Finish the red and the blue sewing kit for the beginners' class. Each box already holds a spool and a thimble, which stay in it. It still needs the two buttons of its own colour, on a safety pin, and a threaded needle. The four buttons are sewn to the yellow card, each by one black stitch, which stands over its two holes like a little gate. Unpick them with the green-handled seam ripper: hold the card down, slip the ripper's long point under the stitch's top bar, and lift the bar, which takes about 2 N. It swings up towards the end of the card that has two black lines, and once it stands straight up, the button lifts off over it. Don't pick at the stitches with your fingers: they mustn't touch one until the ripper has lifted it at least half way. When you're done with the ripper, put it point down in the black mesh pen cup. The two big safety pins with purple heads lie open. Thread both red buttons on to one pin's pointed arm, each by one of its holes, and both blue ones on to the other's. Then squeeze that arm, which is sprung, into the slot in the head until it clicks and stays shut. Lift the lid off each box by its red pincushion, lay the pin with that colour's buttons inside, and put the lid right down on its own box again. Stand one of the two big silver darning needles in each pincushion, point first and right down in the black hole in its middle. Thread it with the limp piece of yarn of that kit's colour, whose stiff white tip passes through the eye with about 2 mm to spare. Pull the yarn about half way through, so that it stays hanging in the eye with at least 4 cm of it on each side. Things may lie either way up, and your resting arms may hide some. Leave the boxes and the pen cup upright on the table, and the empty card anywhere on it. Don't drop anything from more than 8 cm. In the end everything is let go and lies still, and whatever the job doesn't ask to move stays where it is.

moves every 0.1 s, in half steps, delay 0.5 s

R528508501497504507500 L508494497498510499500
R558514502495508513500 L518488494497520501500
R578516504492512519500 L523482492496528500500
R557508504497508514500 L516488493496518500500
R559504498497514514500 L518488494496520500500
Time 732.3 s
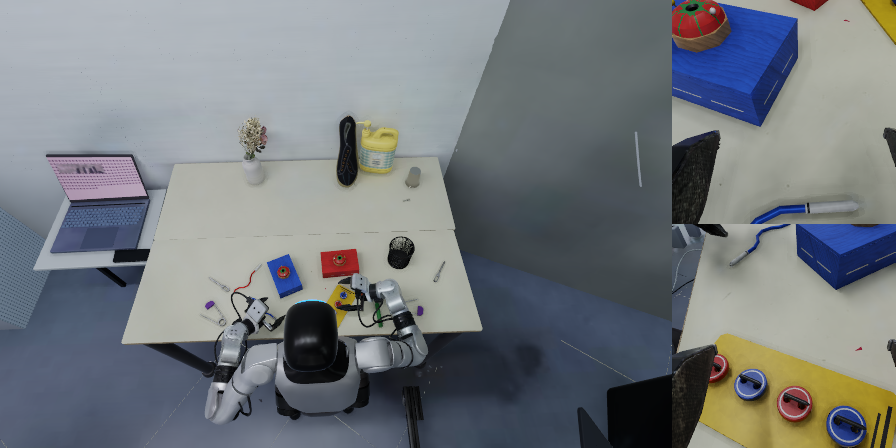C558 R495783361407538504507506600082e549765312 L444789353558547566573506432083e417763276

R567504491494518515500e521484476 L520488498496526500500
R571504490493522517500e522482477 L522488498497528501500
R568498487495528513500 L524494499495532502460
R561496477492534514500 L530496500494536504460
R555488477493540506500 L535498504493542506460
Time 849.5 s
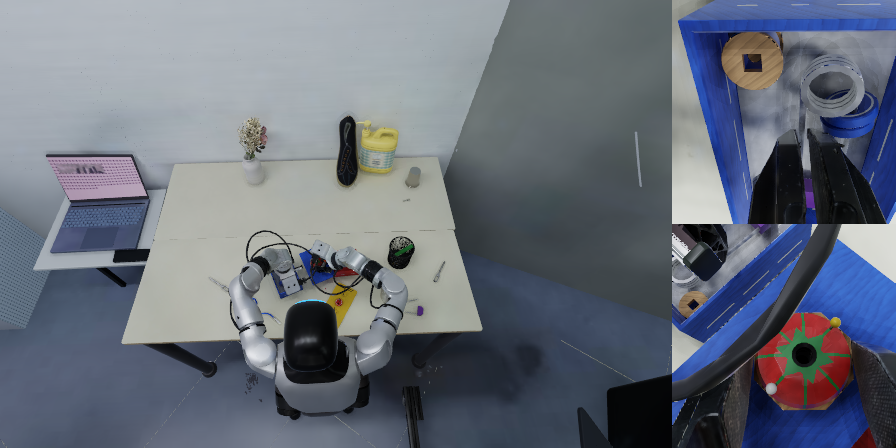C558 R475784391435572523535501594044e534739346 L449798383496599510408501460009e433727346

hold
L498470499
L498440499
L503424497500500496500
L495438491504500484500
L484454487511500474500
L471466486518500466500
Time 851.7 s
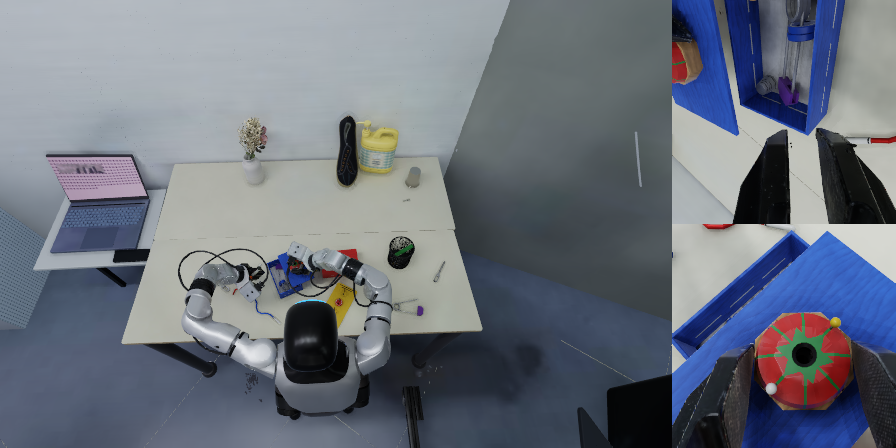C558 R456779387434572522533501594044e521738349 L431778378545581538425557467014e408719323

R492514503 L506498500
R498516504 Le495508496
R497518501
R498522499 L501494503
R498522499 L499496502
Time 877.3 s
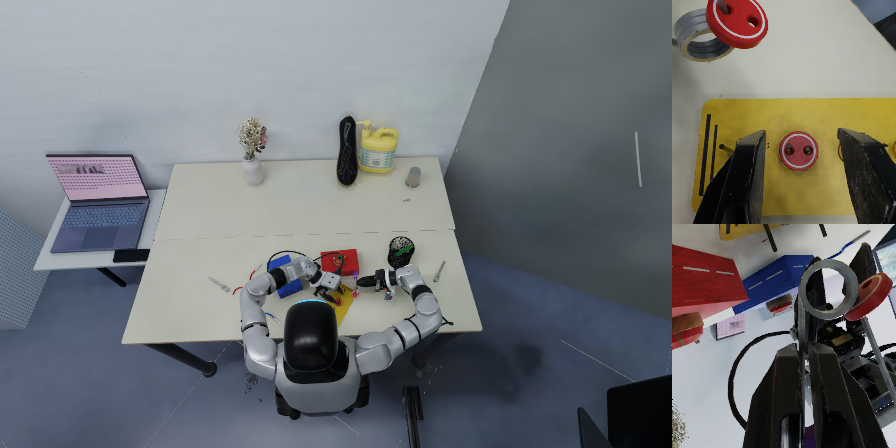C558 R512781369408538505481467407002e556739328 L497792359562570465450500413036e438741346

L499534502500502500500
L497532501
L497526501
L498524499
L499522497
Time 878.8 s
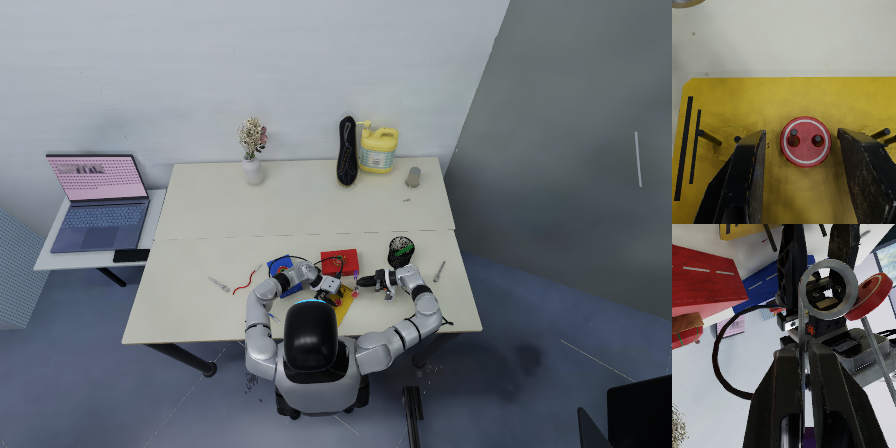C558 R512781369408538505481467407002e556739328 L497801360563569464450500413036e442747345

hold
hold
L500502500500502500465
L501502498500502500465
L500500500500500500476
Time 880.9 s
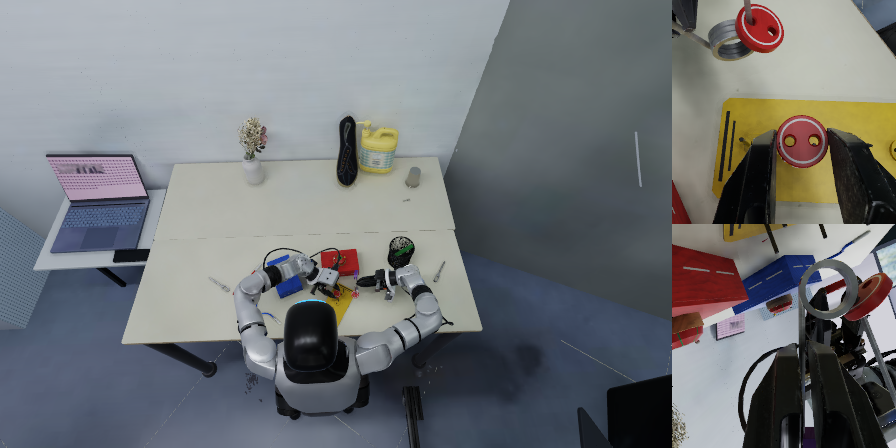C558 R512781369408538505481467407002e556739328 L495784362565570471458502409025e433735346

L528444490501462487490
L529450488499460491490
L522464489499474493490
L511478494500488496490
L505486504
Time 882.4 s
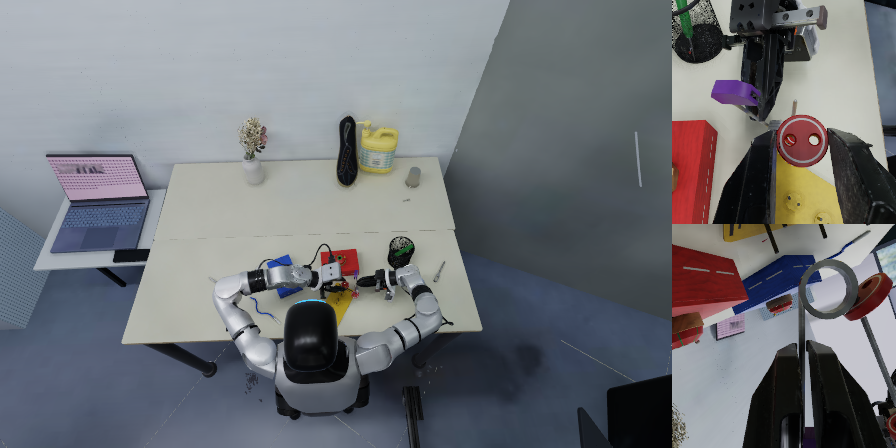C558 R512781369408538505481467407002e556739328 L502761359579561509508505400025e423724341

L529502497
L522502498501500503490
L516504498
L512502498
L509508499
L509512499
L511516500
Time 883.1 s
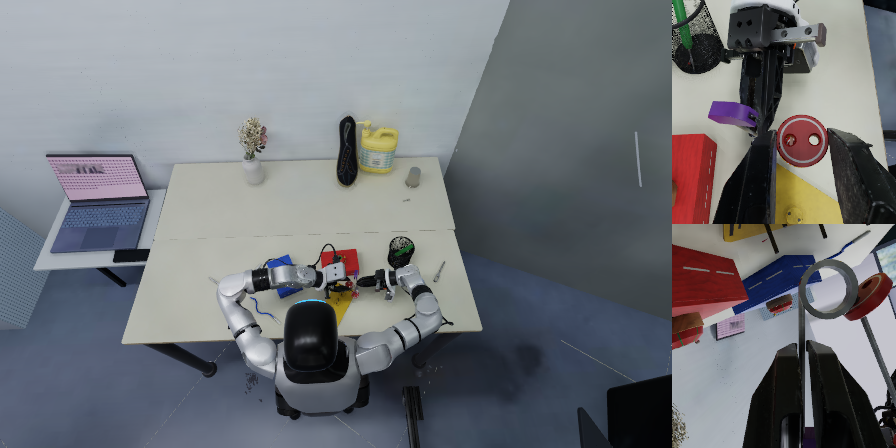C558 R512781369408538505481467407002e556739328 L505760359579560509507506400025e426724342

L506516500
L502510501
L500508500
L501506498
L501506498
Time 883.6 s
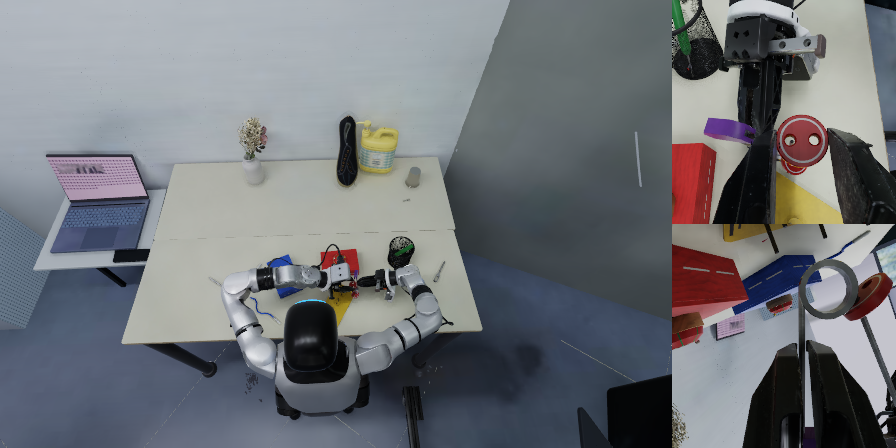C558 R512781369408538505481467407002e556739328 L508760359579561510507507400025e429724344

L501506498
L500506500
L500504500
hold
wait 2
L498504499
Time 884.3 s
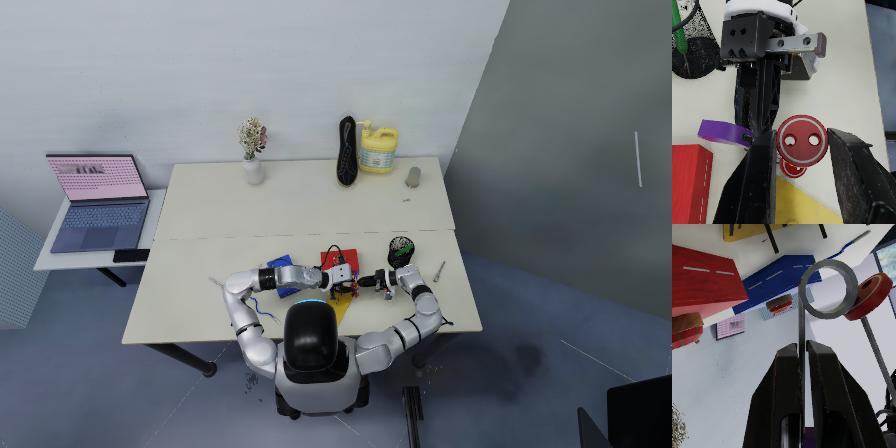C558 R512781369408538505481467407002e556739328 L509762358579561510507506400025e429725344

L498506499
L501508498
L502508501
L503508499
L503508499
L502510501
L502512501
L501508503
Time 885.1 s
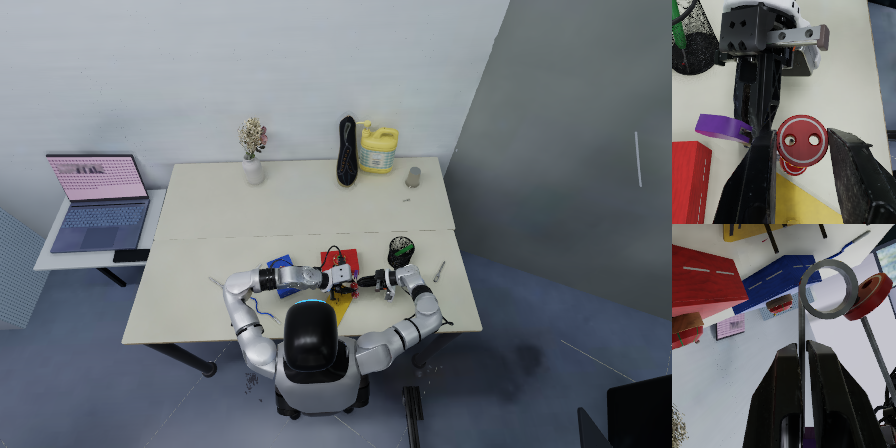C558 R512781369408538505481467407002e556739328 L509763359578561510508506400025e429726344

L501504503
hold
hold
hold
L502510501
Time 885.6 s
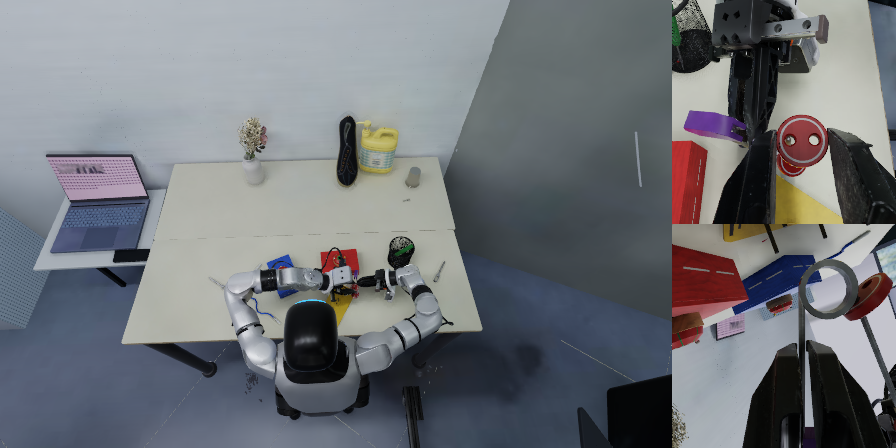C558 R512781369408538505481467407002e556739328 L510766358579561509507506400025e430727345

L502518501
L504526502
L503526503
L500496500502498501514
L496466498502498501512
L494466498502500501510
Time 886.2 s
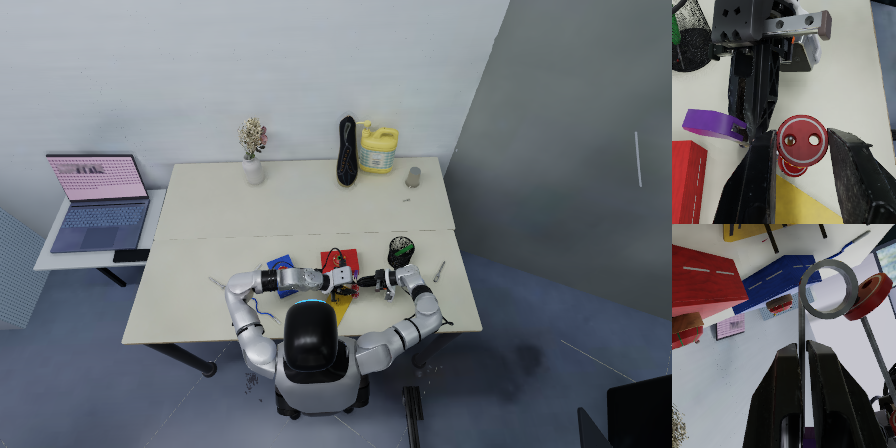C558 R512781369408538505481467407002e556739328 L510767359579561509507506400025e430728345

L499482497
L470472494
L440450493
L441458506489508495500
L462480519479518494500
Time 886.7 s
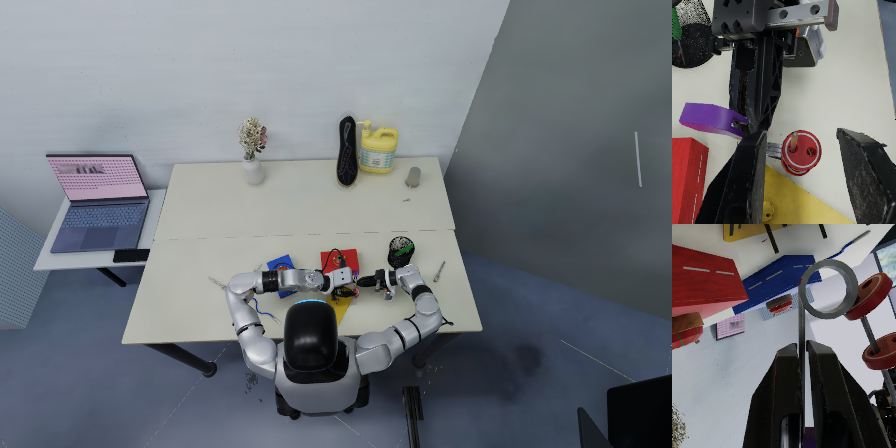C558 R512781369408538505481467407002e556739328 L510768359578561511508507401035e430728345

L477502545472522489500
L477512562470520488500
L492526546467520491500
L505530535466520493500
L522534515472514495535
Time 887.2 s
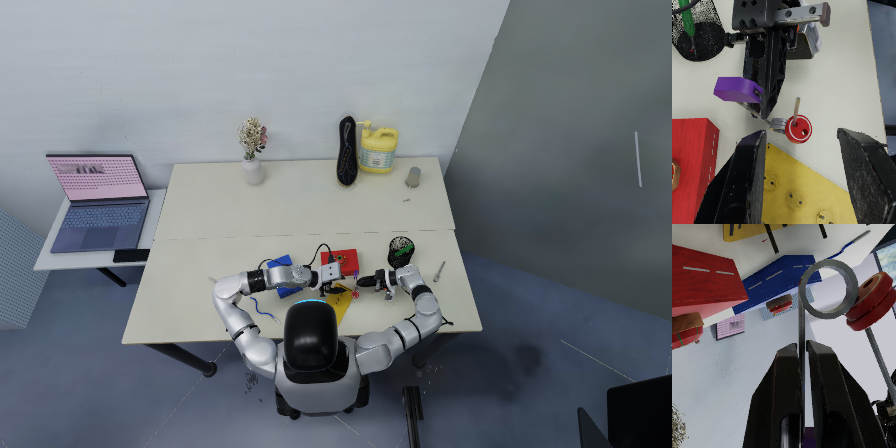C558 R512781369408538505481467407002e556739328 L501761359579561506506503400036e424724341

L532532502478510495535
L530526495486506498522
L526520495490506498505
L513512499494502500500
L514508497
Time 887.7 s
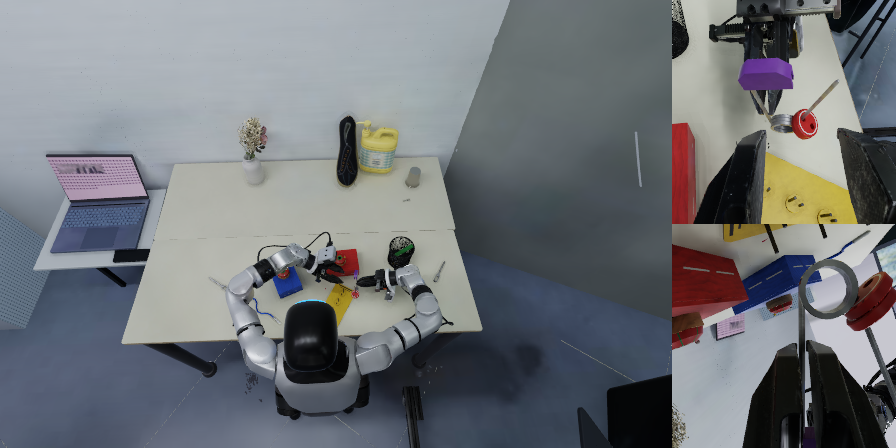C558 R512781369408538505481467407002e556739328 L501766367582553478488478403042e431731345

L512506496
L516508493
L513508495
L513508495
L515506495
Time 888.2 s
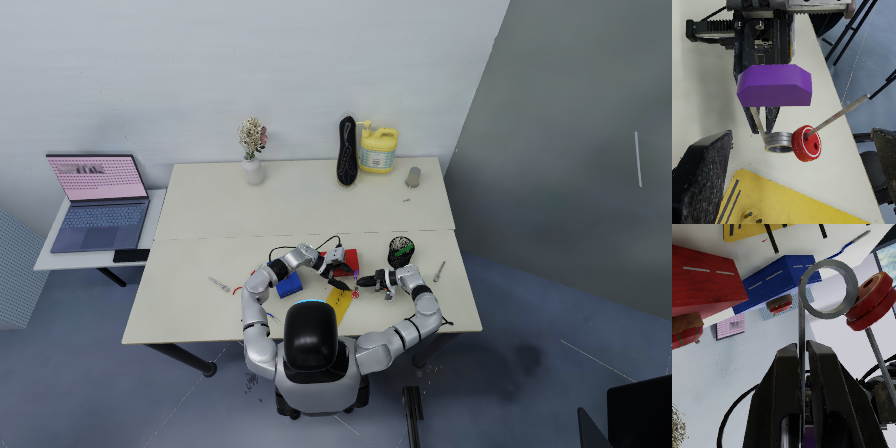C558 R512781369408538505481467407002e556739328 L507771367582549470483469406070e440736347

L516506493
L510504496
hold
hold
hold
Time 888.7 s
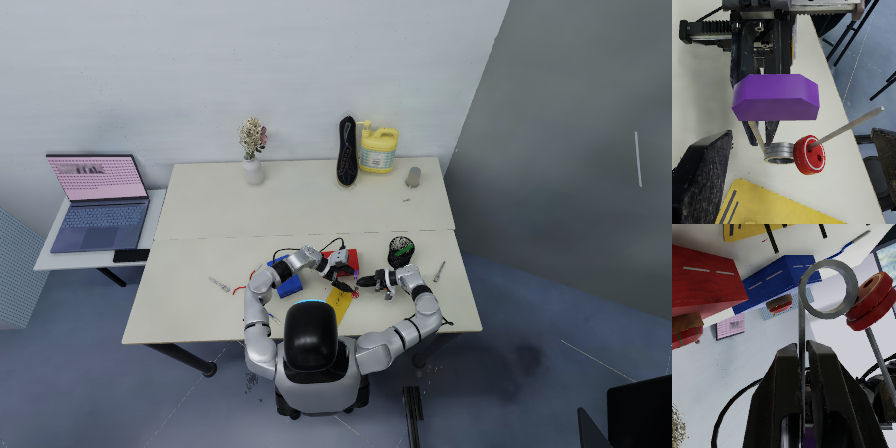C558 R512781369408538505481467407002e556739328 L510773365582549470484469406070e442737347

L500498500498502499486
L501498503498502499486
L501500507498500499481
L503500510500500500488
L502502512502500501483
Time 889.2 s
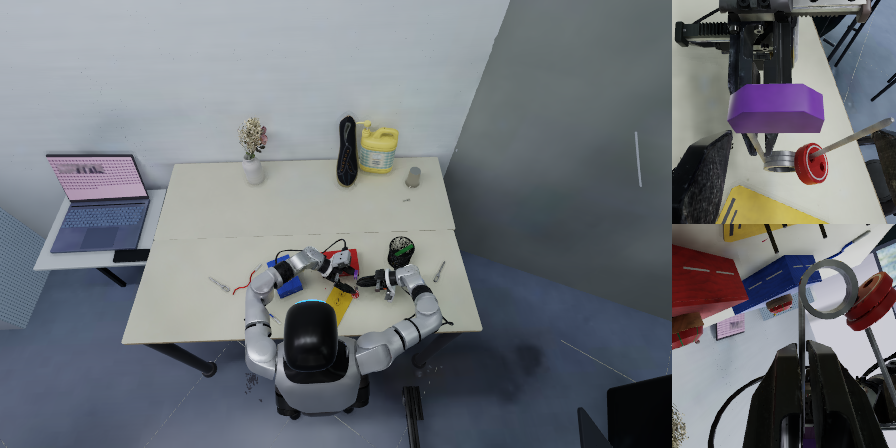C558 R512781369408538505481467407002e556739328 L511774365582549470484469406070e443738348

L501502513502500501489
L499502513502500501485
L499502513502500501490
L499500508502500501478
L498500506502500501482
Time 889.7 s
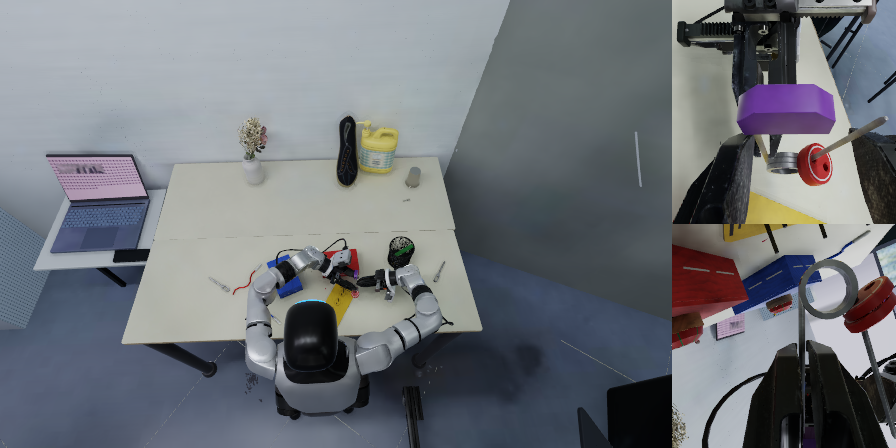C558 R512781369408538505481467407002e556739328 L512774366582548469483468407047e444738348

L499498502502502501487
L499498502502502501488
L499498502502502501488
hold
hold
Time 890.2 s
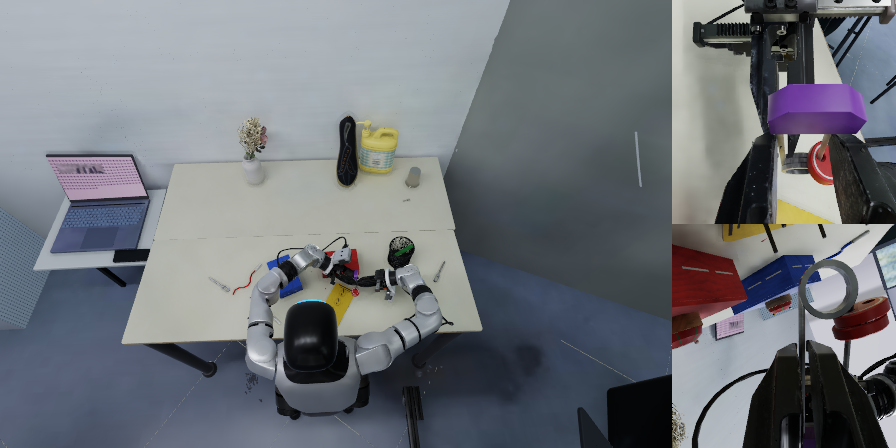C558 R512781369408538505482467407002e556739328 L512775368582548469484468407024e447739348

L498498499502500501518
L500498500500500500518
L499500502500500500513
hold
hold
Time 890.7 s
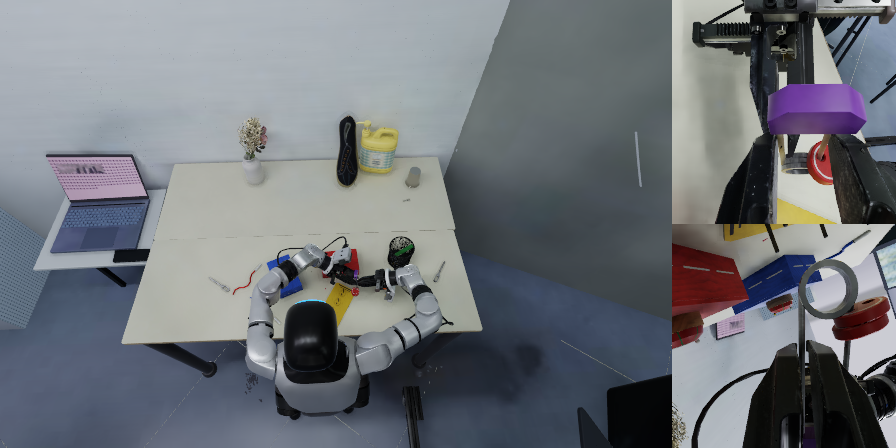C558 R512781369408538505481468407002e556739328 L512775368582548469483468407024e447739348

hold
hold
L487494505
L475486509
L470484509
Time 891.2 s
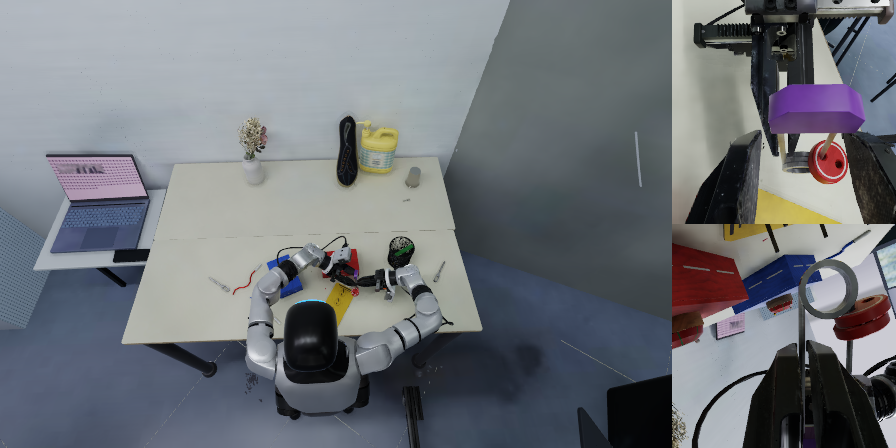C558 R512781369408538505481468407002e556739328 L512775368582548469483469407040e447738348

L472484510
L481488505
L482488506
L484490507
L484490507
L484492507
